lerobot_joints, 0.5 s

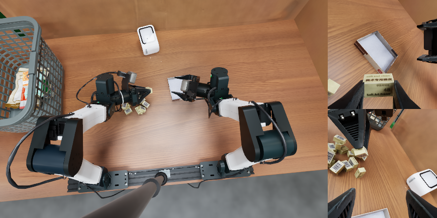R joints 5 97 34 34 -58 -56, 348 -80 138, 41 88 -24, 83 -26 49, 57. L joints -11 100 40 20 51 -10, 346 46 111, 32 -86 -39, -60 -50 62, 31. Camera 20 -10 824, 32 -2 -95, -9 -100 -1
{"right_j1.pos": 4.6, "right_j2.pos": 97.1, "right_j3.pos": 33.5, "right_j4.pos": 33.8, "right_j5.pos": -58.1, "right_j6.pos": -55.5, "right_grip.pos": 55, "left_j1.pos": -10.6, "left_j2.pos": 99.9, "left_j3.pos": 40.1, "left_j4.pos": 20.1, "left_j5.pos": 50.9, "left_j6.pos": -9.5, "left_grip.pos": 30}

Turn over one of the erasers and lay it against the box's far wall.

{"right_j1.pos": 8.6, "right_j2.pos": 114.7, "right_j3.pos": 37.3, "right_j4.pos": 65.5, "right_j5.pos": -76.3, "right_j6.pos": -39.4, "right_grip.pos": 56, "left_j1.pos": -10.4, "left_j2.pos": 111.5, "left_j3.pos": 39.3, "left_j4.pos": 56.1, "left_j5.pos": 69.4, "left_j6.pos": -40.7, "left_grip.pos": 24}
